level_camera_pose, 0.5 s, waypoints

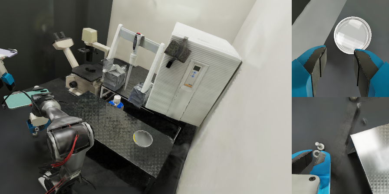R -351 703 574, -32 88 36, 75 0 67, 16. L -636 685 813, -1 95 30, 100 1 -1, 45. Camera 782, 15 54 83, 96 -27 0
R412676394468588536575500567016 L341671453499595530600501499045

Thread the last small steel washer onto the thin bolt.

R411675395467587537575500567002 L341671453499595530600501499044
